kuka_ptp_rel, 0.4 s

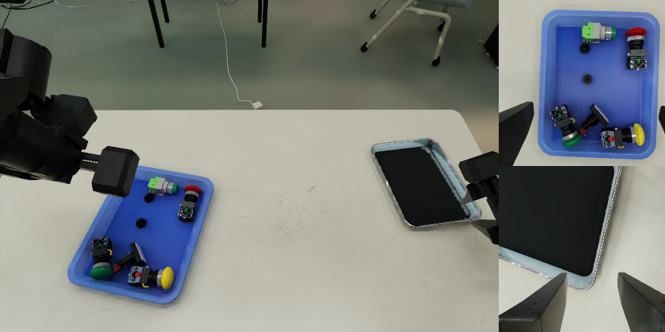R joints -31 96 75 -50 -14 43, 345 -407 118, 39 4 -92, -87 -31 -39, 34. L joints 1 92 99 -78 4 12, 344 246 239, 33 -6 -94, -20 -98 -1, 86. Camera 69 7 649, 58 0 -81, 0 -100 0

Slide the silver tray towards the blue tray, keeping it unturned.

R: PTP_REL {A1 -1.88, A2 4.57, A3 2.50, A4 -1.44, A5 0.67, A6 5.75}
R: GRIP(26.5)
L: PTP_REL {A1 -0.14, A2 0.08, A3 0.00, A4 0.11, A5 -0.02, A6 -0.35}
L: GRIP(86.0)
